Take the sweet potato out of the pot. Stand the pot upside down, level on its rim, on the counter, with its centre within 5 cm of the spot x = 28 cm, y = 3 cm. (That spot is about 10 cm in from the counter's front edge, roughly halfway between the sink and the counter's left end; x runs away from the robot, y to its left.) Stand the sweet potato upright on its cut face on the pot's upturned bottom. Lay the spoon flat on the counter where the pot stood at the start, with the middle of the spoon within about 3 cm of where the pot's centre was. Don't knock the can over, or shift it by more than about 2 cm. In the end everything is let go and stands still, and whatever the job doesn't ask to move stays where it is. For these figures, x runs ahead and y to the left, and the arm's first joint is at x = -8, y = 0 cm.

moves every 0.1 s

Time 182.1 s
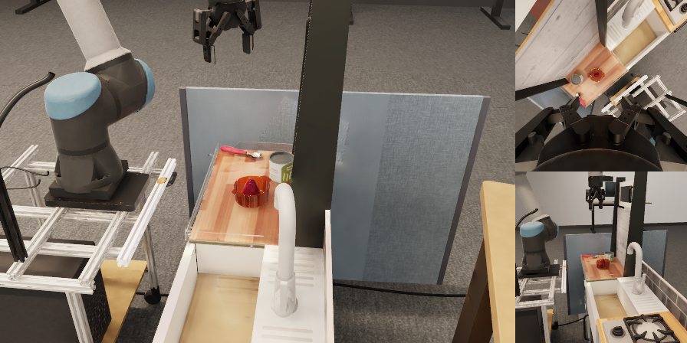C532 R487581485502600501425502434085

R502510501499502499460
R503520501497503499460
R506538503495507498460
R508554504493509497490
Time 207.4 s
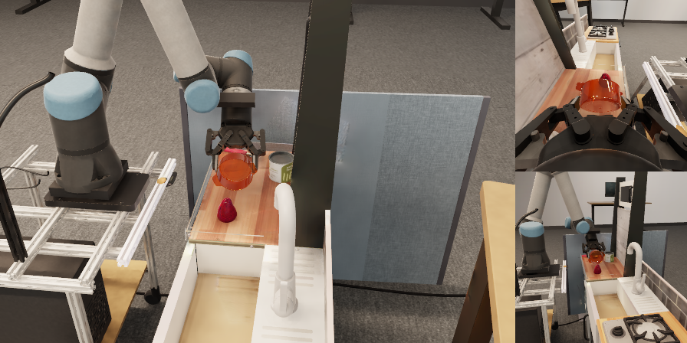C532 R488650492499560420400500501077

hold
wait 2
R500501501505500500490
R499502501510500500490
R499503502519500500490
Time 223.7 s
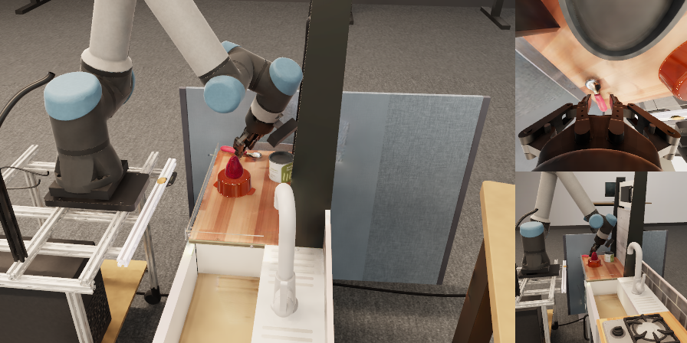C532 R492660535467586538438511422038

hold
hold
hold
hold
hold
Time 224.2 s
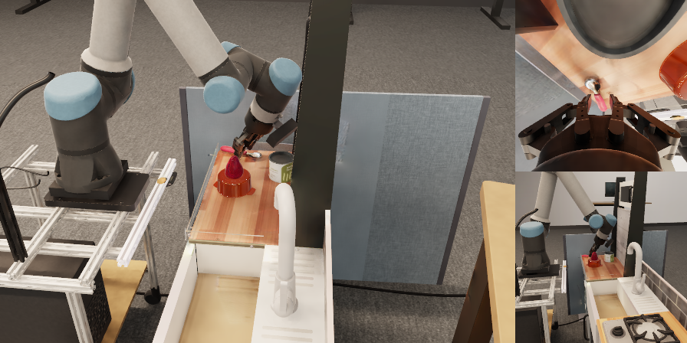C532 R492660536467586538438511422038

R500500500500500500462
R500499500500500500462
R500499500500500500462
hold
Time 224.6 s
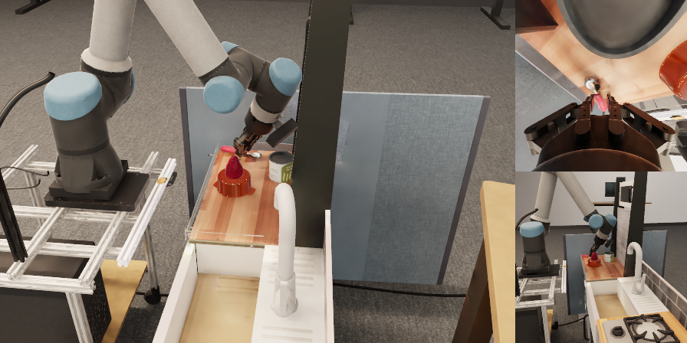C532 R492660536467586539438511422020

R500498500500500500473
R500496499499500501487
R498492500499500501489
R496488502499500501490
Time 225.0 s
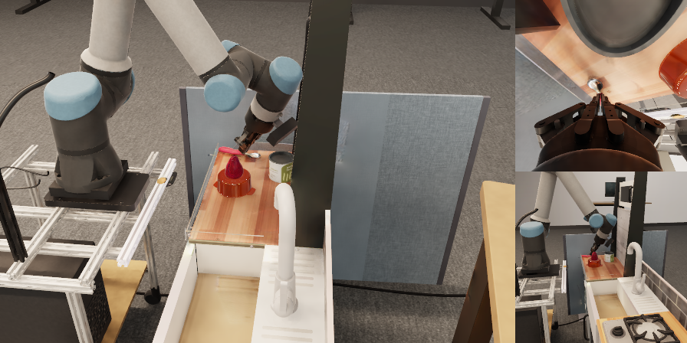C532 R492659536466586538438511422002

R492479506
R489471508
R485463511
R482458513
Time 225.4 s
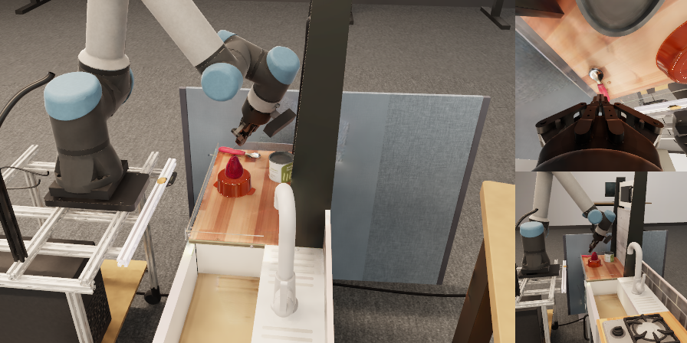C532 R489653537466586538438510422001

R483461512
R485466511
R489476508
R493485505
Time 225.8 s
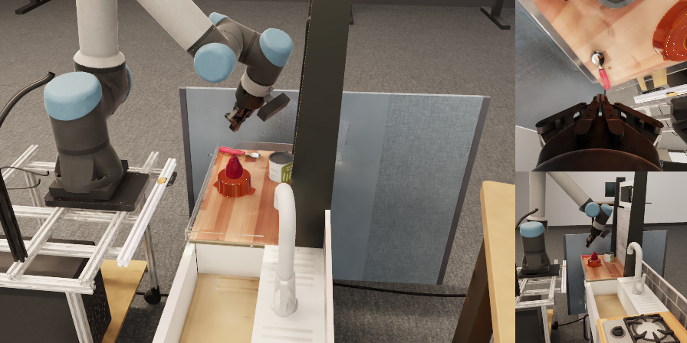C532 R486645540466586538438510422001

R496491503
R498495501
R499497501
hold
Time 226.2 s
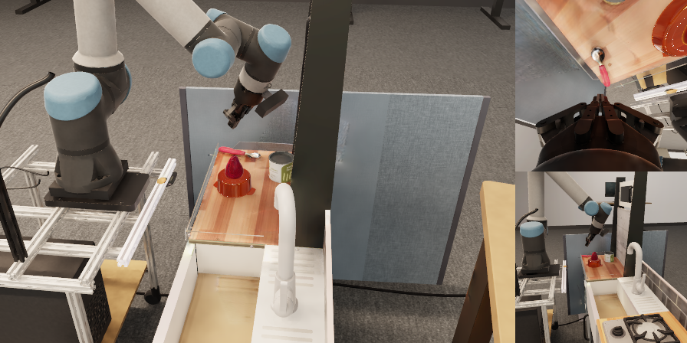C532 R485643541466586538438510422001

hold
hold
hold
hold
R501503498498498496527
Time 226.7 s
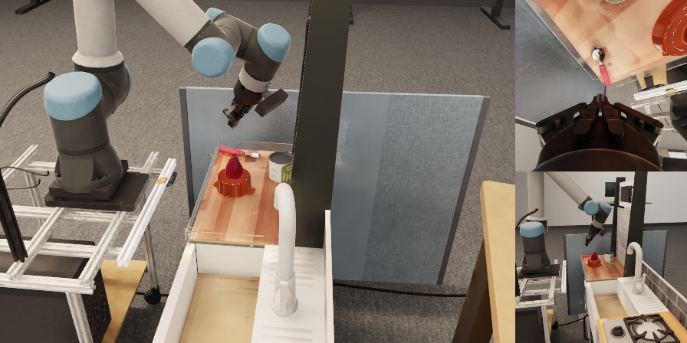C532 R485643541466586538438510422001

R502505497495496493527
R503509495490493487527
R505511494486490483527
R506515492482486477516
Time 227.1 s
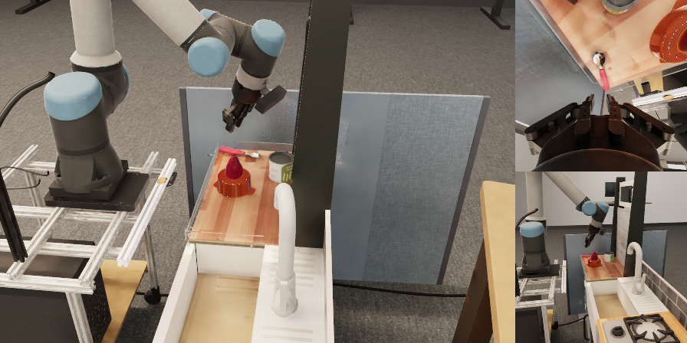C532 R486645540472591530443510418027

R508517491478484473500
R508519491478484473500
R508519491479485475500
R506520493485489481500
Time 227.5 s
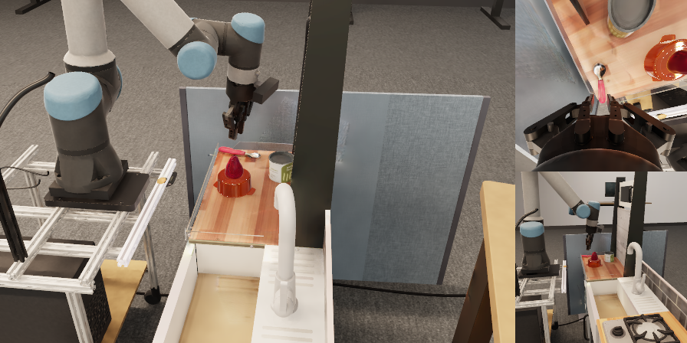C532 R488649538490599511456506410027

R504521495489492487500
R502517497494495492500
R500512498497497496500
R500507499
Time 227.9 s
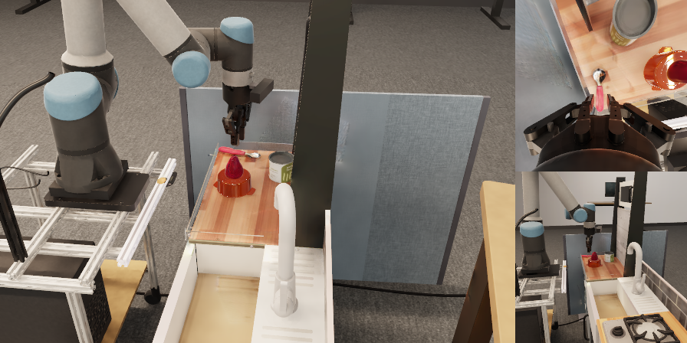C532 R488653537499600504461503408027

R499504499
R499503500
R499502500
hold
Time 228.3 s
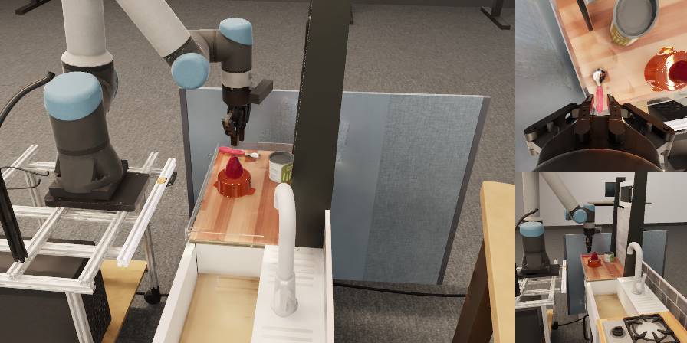C532 R488654537499600504462503408027

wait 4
R501507500
R501515501
R501520501
R501523501
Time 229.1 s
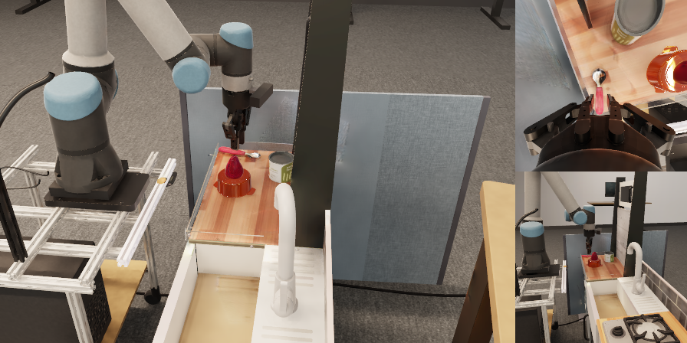C532 R488657537499600504462503408027

R500521500
R500517500
R500512500
R500507500
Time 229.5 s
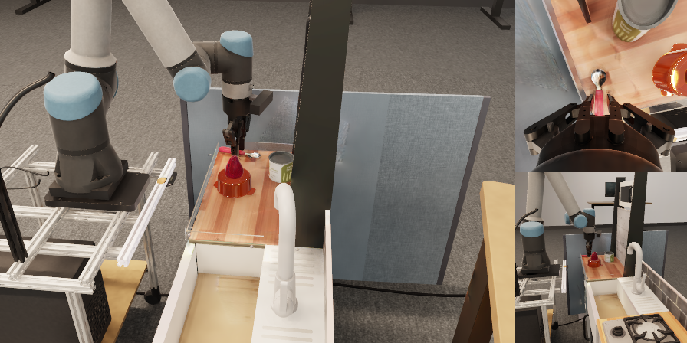C532 R488661537499600504462503407027

R500504500
hold
hold
hold
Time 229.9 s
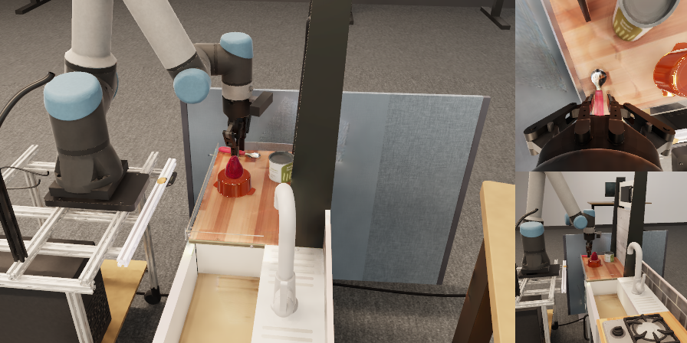C532 R488662537499600504462503407027

hold
R500500500499500500472
R500499500499500500472
R500499500499500500472
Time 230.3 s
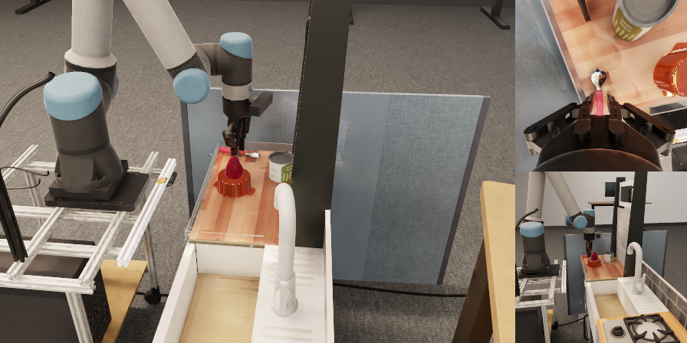C532 R488662537499600503462503408022

hold
R501497500500500500482
R500496500500500500482
R501492499500500500482
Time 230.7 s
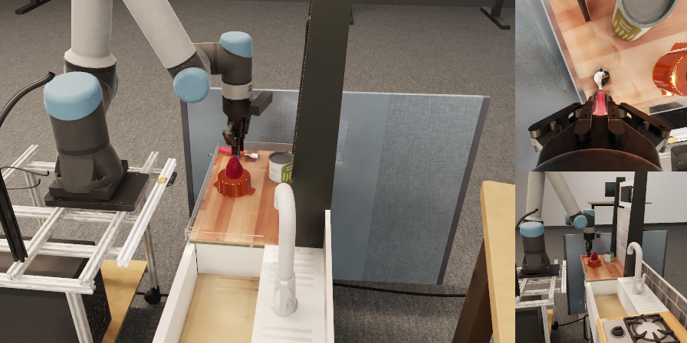C532 R488662537499600503462502408018

R502487498
R503477495
R504469493
R506460491
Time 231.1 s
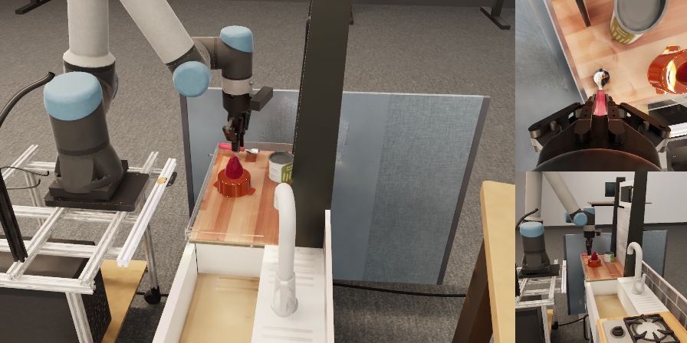C532 R488657536499600503462502408018

R507454489
R506457490
R506462491
R504473494
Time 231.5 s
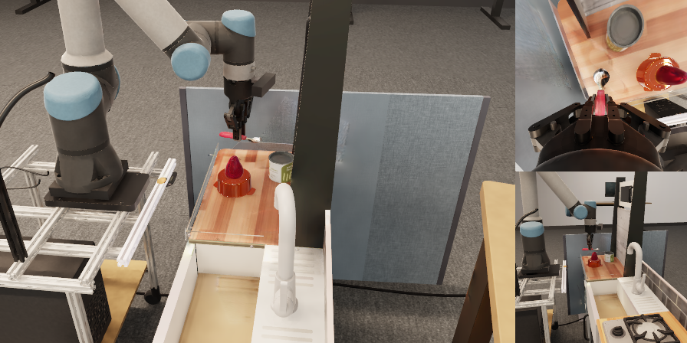C532 R490648534499600503462502408018

R503482496
R502489497
R502494498
R502496499
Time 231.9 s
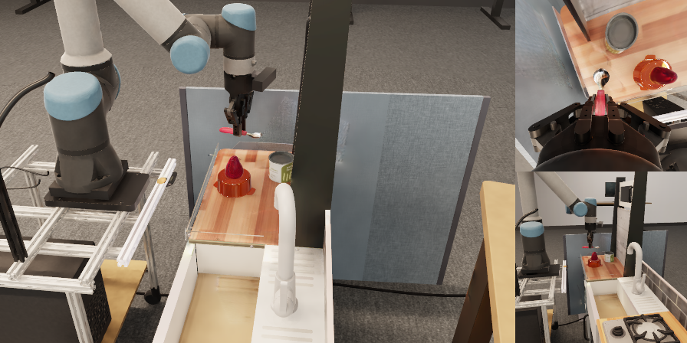C532 R490645534499600503462502408018

R502497499
R502498499
R501499499
hold
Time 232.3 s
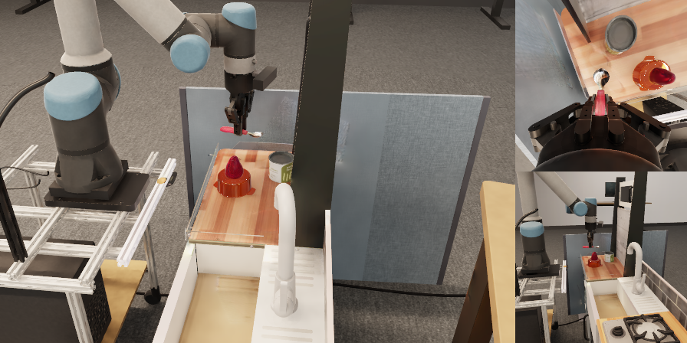C532 R490644533499600503462502408018

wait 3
R501497492500498500490
R503493484500496500490
R506486468500493500490
R508480455500491500490
R512475436500488500490
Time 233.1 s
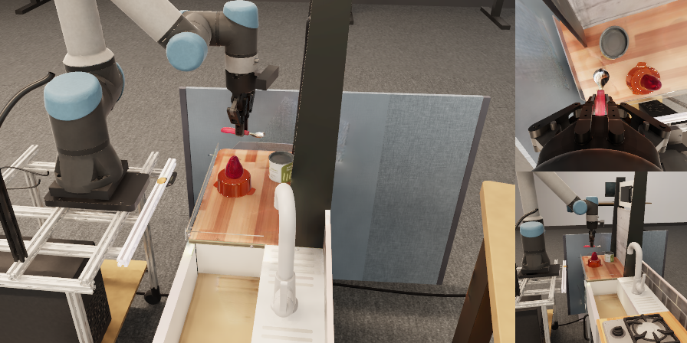C532 R492641527499600503467502406018

R515472421500485500490
R517476409500482501490
R518481401500481501490
R517499400500481501490
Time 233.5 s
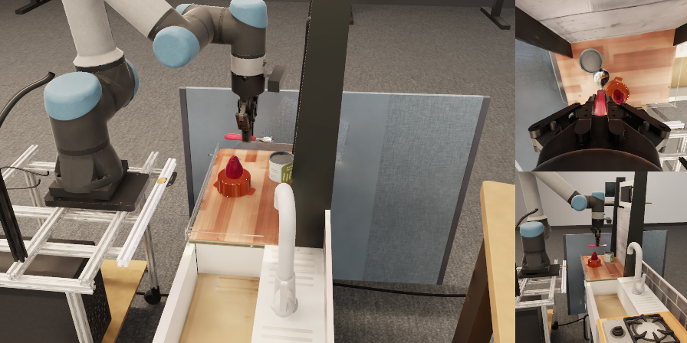C532 R496635506498600503480502402018

R517516402500481500490
R513540423500485500490
R509559443500489500490
R505564465500493500490
